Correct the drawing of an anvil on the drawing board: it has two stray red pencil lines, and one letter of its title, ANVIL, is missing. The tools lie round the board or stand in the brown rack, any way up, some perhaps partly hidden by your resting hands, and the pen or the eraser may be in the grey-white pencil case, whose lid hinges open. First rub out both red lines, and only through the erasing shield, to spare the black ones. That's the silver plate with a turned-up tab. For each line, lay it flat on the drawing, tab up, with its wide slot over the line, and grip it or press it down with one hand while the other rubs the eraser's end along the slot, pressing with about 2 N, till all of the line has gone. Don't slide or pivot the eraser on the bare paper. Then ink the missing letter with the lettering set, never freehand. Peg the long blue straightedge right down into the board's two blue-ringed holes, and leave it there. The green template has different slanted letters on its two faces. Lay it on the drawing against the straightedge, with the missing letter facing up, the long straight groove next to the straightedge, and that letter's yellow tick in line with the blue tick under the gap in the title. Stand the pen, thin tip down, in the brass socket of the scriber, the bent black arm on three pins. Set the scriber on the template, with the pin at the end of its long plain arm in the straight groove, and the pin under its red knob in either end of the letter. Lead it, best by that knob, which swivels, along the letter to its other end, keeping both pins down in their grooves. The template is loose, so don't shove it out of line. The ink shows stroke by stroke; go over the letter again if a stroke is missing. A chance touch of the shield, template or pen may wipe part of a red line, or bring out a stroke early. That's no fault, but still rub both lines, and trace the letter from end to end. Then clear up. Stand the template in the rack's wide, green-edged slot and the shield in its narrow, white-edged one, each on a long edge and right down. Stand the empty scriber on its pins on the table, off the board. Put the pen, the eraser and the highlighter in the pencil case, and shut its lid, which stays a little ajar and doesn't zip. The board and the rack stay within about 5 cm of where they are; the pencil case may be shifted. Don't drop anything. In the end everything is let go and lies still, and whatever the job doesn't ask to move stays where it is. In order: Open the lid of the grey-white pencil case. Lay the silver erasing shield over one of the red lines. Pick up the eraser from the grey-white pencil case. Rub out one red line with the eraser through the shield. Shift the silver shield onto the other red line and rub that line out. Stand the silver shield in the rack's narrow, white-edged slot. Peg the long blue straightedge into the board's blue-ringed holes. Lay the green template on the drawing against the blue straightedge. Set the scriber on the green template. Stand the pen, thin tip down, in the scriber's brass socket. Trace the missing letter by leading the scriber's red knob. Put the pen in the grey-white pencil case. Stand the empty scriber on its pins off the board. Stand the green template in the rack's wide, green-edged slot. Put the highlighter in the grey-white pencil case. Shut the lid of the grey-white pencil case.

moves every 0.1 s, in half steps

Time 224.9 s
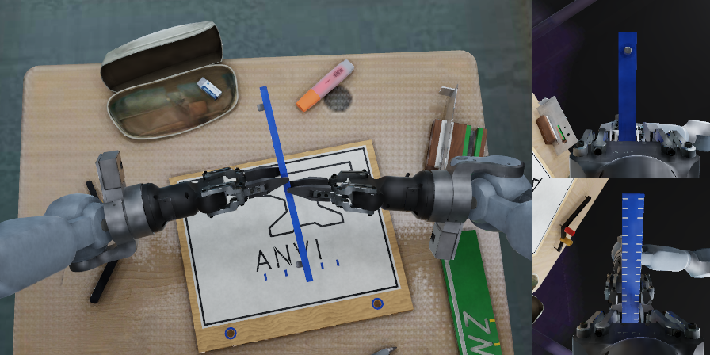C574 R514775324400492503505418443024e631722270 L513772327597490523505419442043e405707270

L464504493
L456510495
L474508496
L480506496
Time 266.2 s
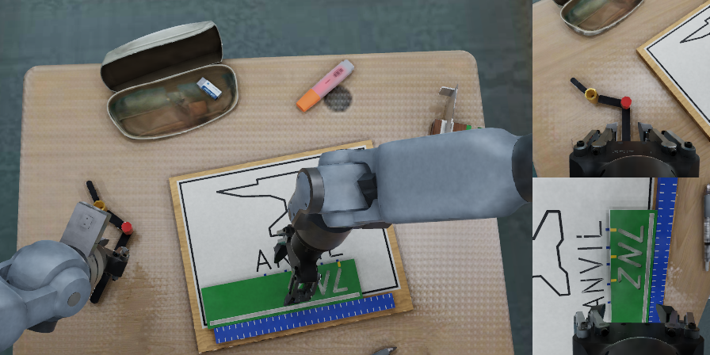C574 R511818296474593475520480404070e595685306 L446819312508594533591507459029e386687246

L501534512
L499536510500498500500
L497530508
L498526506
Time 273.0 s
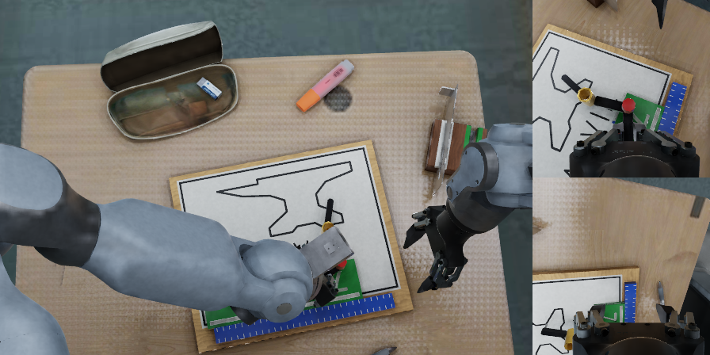C574 R560801299474593475520480404070e630664287 L530821302528594519554501416014e435697295

L502510498e513494507
L500504500
hold
hold
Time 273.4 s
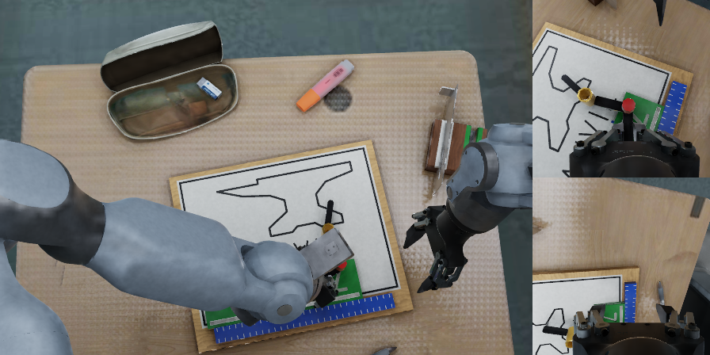C574 R560801299474593475520480404070e630664287 L530822301528594519554501416014e437697296

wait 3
L502506500
L502512500498502500490
L502512500
L500510502
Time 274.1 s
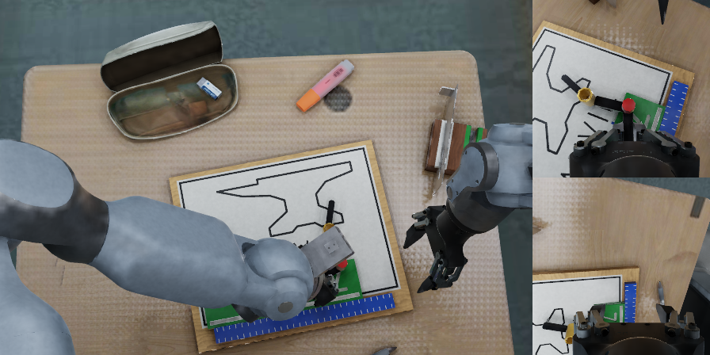C574 R560801299474593475520480404070e630664287 L531823302528594518553500415014e438697296

L500510498
L500510498
L500510498
L500506498500500500515
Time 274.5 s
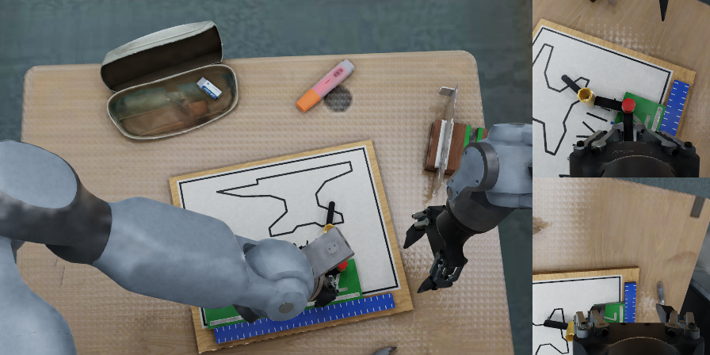C574 R560801299474593475520480404070e630664287 L531825302528594518553500415015e438698296

L500504500500500500515
L498502500500500500512
hold
hold
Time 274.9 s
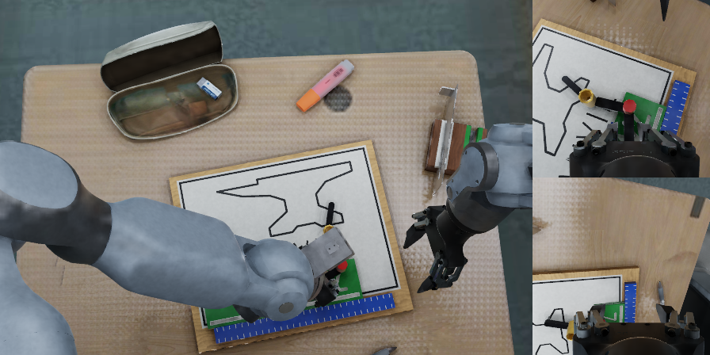C574 R560801299474593475520480404070e630664287 L531825302529594518553500415027e438698296

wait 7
L496482498
L492462495
L492448495
L494446494
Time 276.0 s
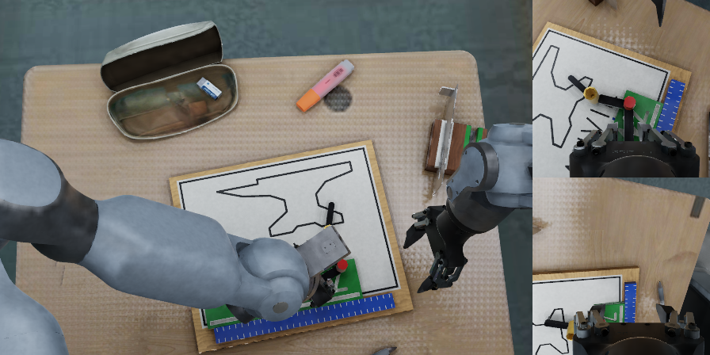C574 R560801299474593475520480404070e630664287 L529818301528594518554500416028e435694296

L498468496
L502488498
hold
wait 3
R498504494494514502500 L496480504503510490493
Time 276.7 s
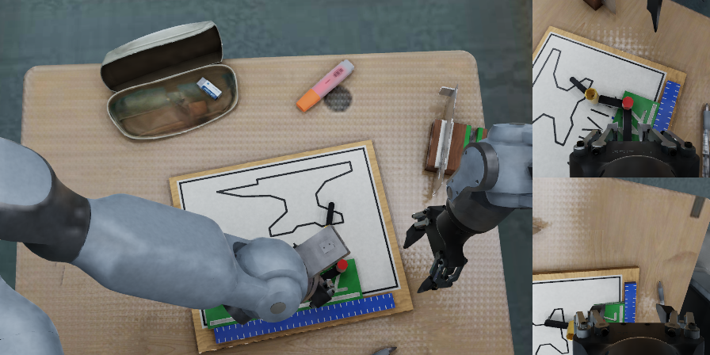C574 R560801299473593474518479404070e630664286 L529815300530594518552499414027e432691295

R495506490488528501500 L492464505508520481493
R497510490486534501494 L482470505508522477488
R496510494488536501494 L486480497506526476491
R499512492488536501493 L484492503506522480491
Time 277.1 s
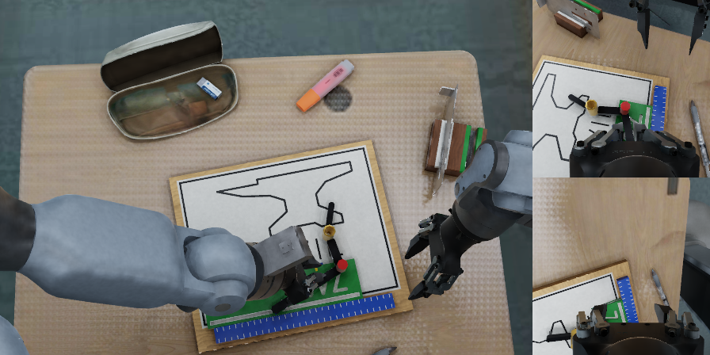C574 R558803296466590472495469405064e634668284 L527809301549586515535497407014e421686290

R497512490486534501500 L486498505505516484495
R497512490486534501494 L485504507507514487495
R497512492486534501500 L487504507507514485500
R497512490486534499494 L485518507506518480491
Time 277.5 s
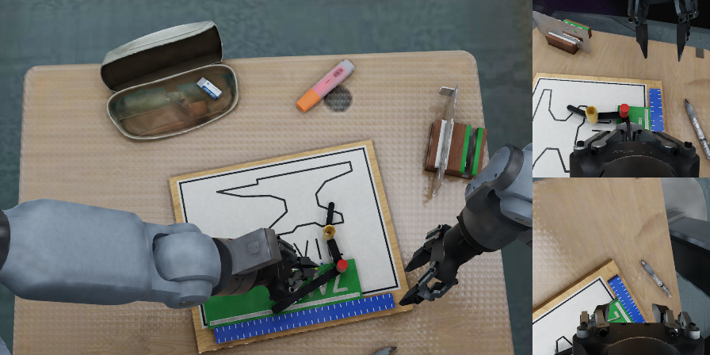C574 R557805293459587472475460412059e637672281 L526809301559579513525497403007e417685287

R497512492486534497500 L481534507508524479493
R497510490486532497495 L475558510508522481500
R495508488486530497500 L477574512505518482500e501568488
R497506492490520497500 L481562509505512490500e503558490
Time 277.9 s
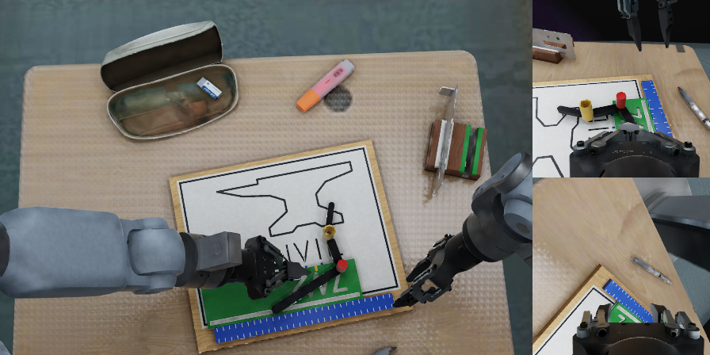C574 R557807291454585474453452426053e640676277 L523819301574567505507499400000e416694285

R497506492488522497500 L489530511
R495508492484530497500 L499504508
R497512486482532495493 L504500502
R497512488482532495493e496500504
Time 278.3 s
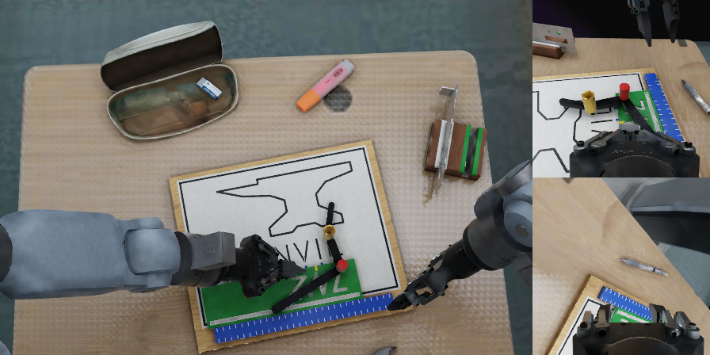C574 R555808289451583474437446444049e641678276 L522821302574567505507500400000e416697284

R495510488482532495492e493496509
R497510488483530493495
R495508490481528492494
R495512486479528492500
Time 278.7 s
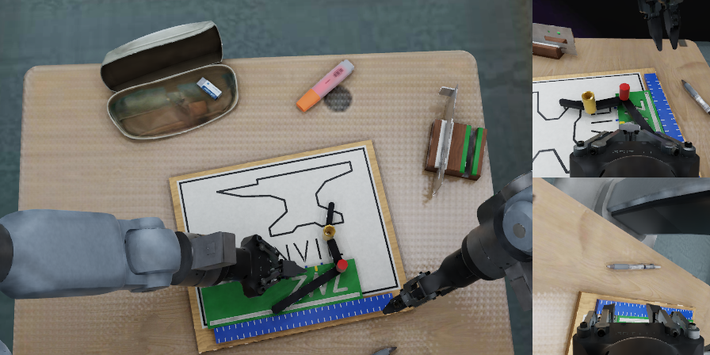C574 R554810287449582474424443469042e641678277 L522821302574567505506500400000e416697284

R497512490481530492495
R497512488481528492500e487496517
R497512488479528492494e482494521
R501512492479528490500
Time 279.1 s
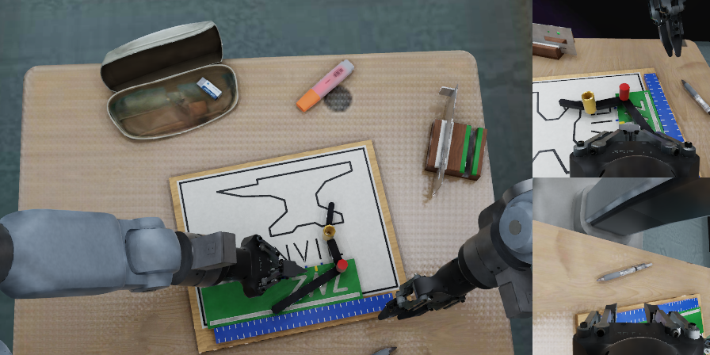C574 R553812284447580472417444496036e639679279 L522821302574567505506500400000e416697284

R500512494479528492494
R499514486477526492500
R501516486477526492495
R499514488477526492500
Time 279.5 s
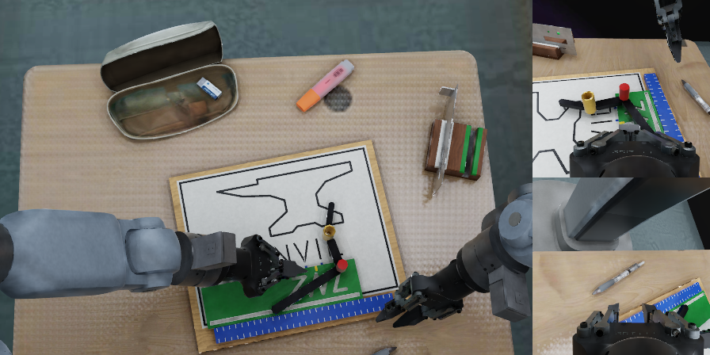C574 R552814281445578470417449522030e637681281 L522821302574567505506500400000e416697284

R501514486475526492495e480504521
R499514488474526494500e480504521
R503514490474526494495
R501514490474526494500
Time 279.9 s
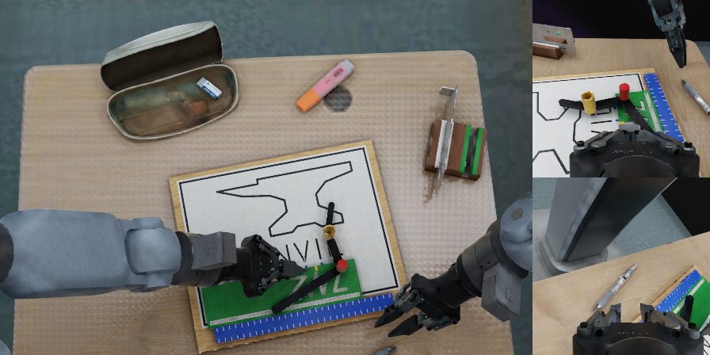C574 R550816279441573466422459548025e634682283 L522821302574567505506500400000e416697284

R501516486474526494495
R501516486474524494500
R501516484474524496500
R499516488474526496500
